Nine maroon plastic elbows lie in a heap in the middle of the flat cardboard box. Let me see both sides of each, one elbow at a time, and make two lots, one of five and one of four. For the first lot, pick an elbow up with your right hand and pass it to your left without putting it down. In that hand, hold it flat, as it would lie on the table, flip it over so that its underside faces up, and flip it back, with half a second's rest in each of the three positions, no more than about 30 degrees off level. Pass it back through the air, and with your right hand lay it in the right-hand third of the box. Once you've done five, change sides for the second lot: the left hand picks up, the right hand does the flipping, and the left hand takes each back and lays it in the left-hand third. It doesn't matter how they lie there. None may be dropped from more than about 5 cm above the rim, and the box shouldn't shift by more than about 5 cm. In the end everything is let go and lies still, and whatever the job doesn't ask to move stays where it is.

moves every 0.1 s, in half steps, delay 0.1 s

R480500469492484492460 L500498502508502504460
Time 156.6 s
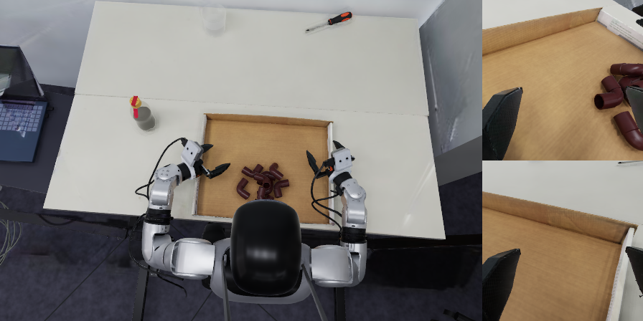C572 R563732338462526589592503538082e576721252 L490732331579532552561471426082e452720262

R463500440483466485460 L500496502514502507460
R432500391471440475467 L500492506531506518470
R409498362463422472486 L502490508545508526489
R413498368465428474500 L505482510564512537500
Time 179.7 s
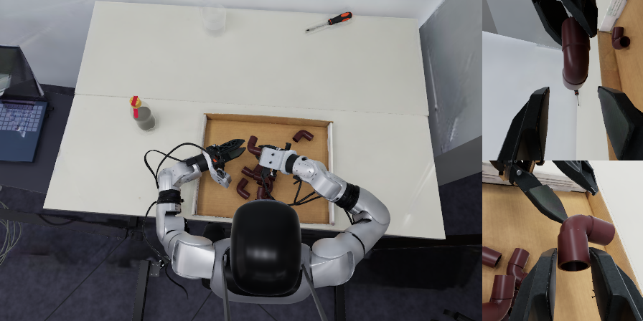C572 R517721329429554545527461588022e583700282 L508720334590499543507599487038e460721274

L535506518
L529506517
L525506515
L514508509498500502472
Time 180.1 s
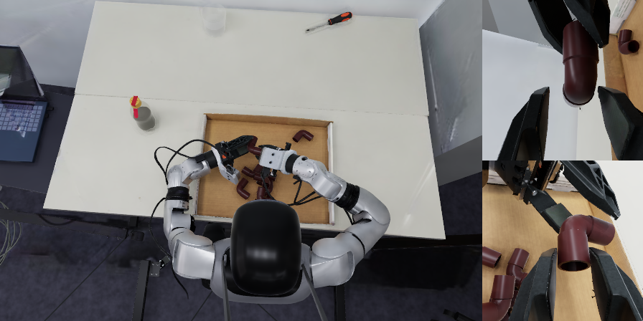C572 R517721329429554546527461588022e583700282 L514720337590498543509599486038e464722277

L508508506500500502472
L502506502500500502484
L502504502500500502489
R500498498500500500517 L502504502498500502489
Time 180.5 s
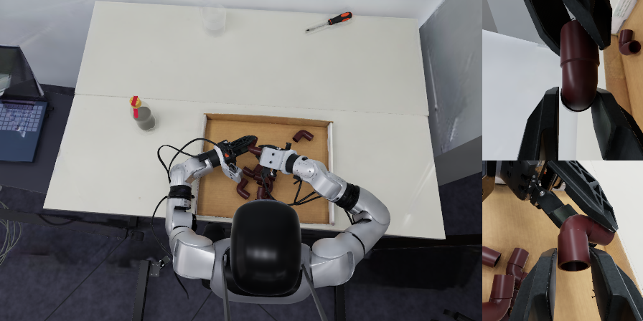C572 R517721329429554546527461588022e583700282 L515720338590498543509599486022e465722277

R502498496500500502517 L502504502498500502489
R513486489490502499513 L500504500
R525478485478504495500
R529472480455506486500
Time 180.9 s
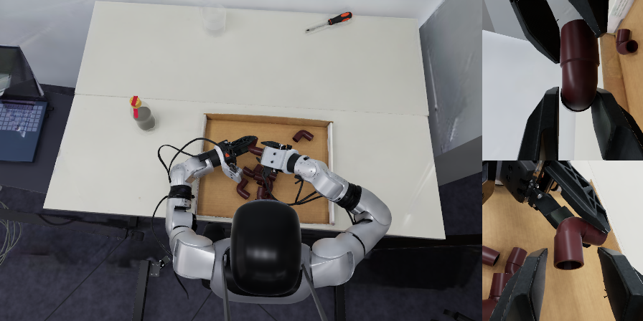C572 R518719329430555545527462588038e583698283 L515721338590499544508599485022e465722278

R527470483441510481500
R519482489429514478500
R512496493423516478500
R510508495433516481500
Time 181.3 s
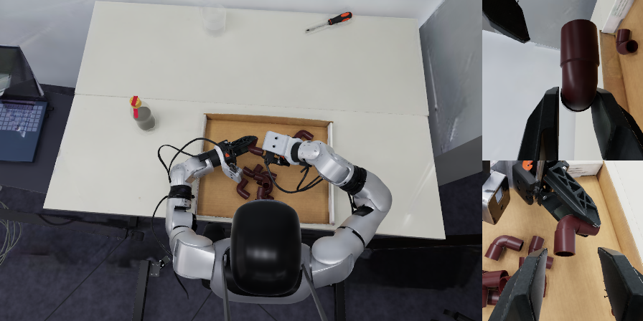C572 R520711327438573529527486595038e580687290 L515721338590499544508599485022e465722278

R514514497445516483500
R512514495465510490500 L500500500486500491490
R508510498482506495500 L500500500469500484490
R506508498494502498500 L500500502430500466490
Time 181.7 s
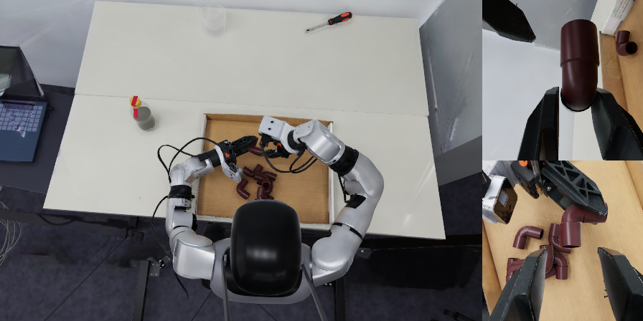C572 R522712327446583511534509594038e573679296 L515721338590499543511597479022e465722277

R502504500e504486498 L500502500401502453490
R502504500e504484496 L500496498368504433490
R498504496 L502494498350504424490
R498504498 L506494496334506416490
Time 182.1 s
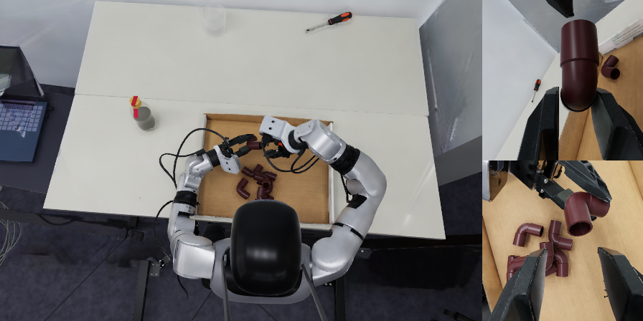C572 R522712327446584511534509594038e573677296 L514722339589499545535563431022e466724274

L508498492325508413490
L507502490325510415490
L505504490330510417490
L505502490350510426490
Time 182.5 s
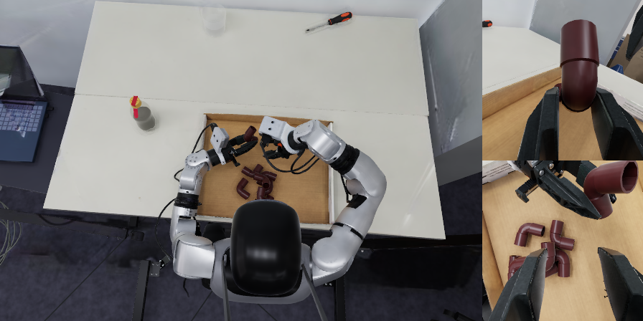C572 R522713327446584510534510594038e573677296 L515721340589498545540455420022e468725274

Re504484496 L505502486367510435490
Re504484496 L501504486401508453490
L499502486430508466490
L496504492465504484490
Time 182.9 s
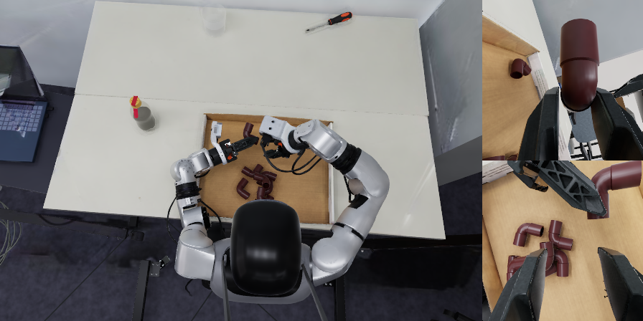C572 R522712327446584511534510594038e574675295 L515721339590498544511404474022e474723280

L500502494486502493490
L502502496
L506500496e492500496
L506500496e492500498
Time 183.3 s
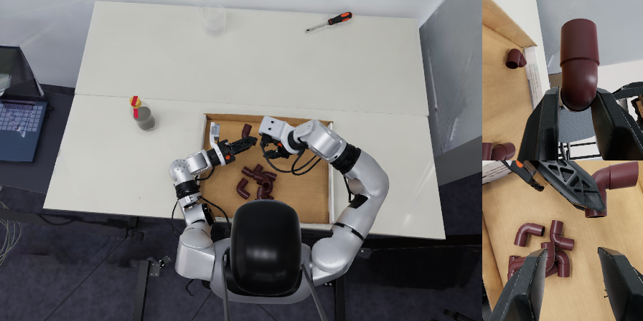C572 R522712327446584510534510594038e574676295 L514721338590498544505401484022e476723281

L506500498
L506502498
L502504498
L502502500502502504490
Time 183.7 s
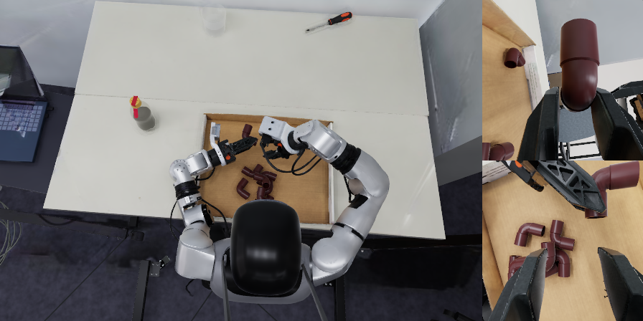C572 R522713327446584510534510594038e574676295 L515721338590498543505401484022e475723281

L500502500508500506490
L498502502537498518490
L498500500564498531490
L502500500603498553490
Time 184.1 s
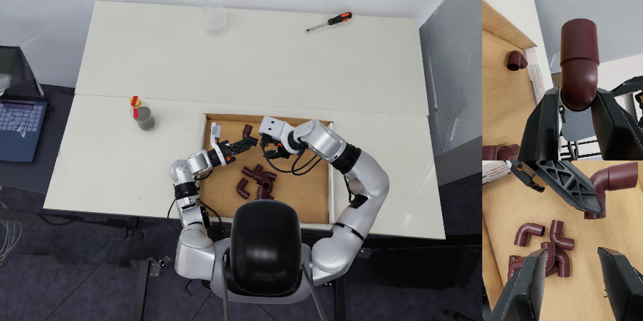C572 R522713327446584510534510594038e574675295 L515722338590498543511404473022e473723279

L508496500629498563490
L506492500658498574490
L508488498672500581490
Re502488498 L506490496681500587490
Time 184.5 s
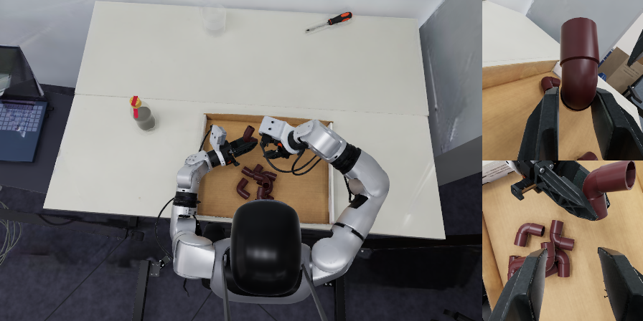C572 R522712327446584510534510594038e574675295 L515722339590499544540457419022e467725274

Re502486498 L504494496681498589490
L502500492668498584490
R500504498 L501500490658500578490
L503502490630502565490
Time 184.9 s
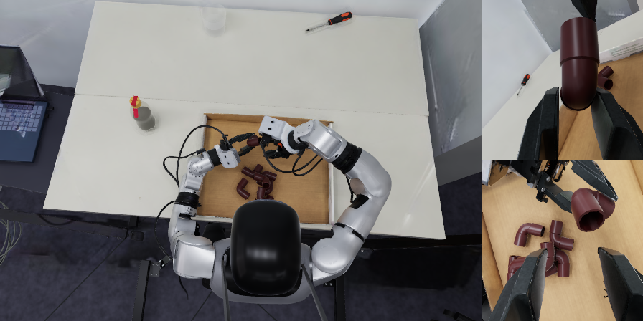C572 R522712327446584511534510594038e574674295 L515721339589498545535565433022e466724274

L499504490605502555490
L498508492564500535490
L494506498535500520490
L494496502516498505490
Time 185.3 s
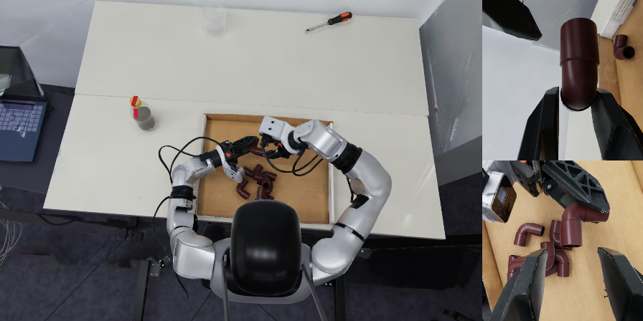C572 R522713327446584510534510594038e574674295 L516722338590500543510598481022e465722277

L492494502508498502490
L492494504
L492492504
L492494504
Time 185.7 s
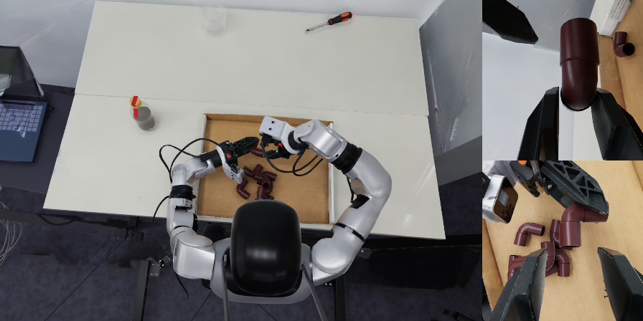C572 R522713327446584510534510594038e574674295 L516722338590500543507599485022e465722278

L494494502
L496496502
hold
hold
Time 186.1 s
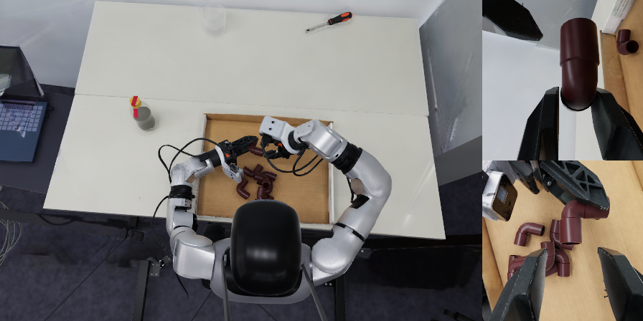C572 R522713327446584510534510594038e574674295 L515721338590499543508599486022e465722278

hold
R496504500498502502500
R494510500
R488524501496502504500
R482532501496502506500
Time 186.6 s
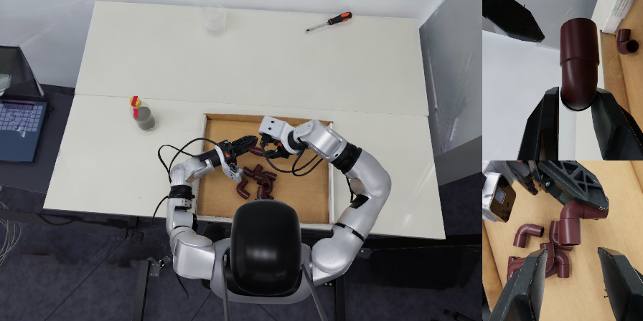C572 R522714328446583511535511593038e574675295 L515721338590499544508599486022e465722278

R478536503496500506500
R476534503
R478530505
R484530503
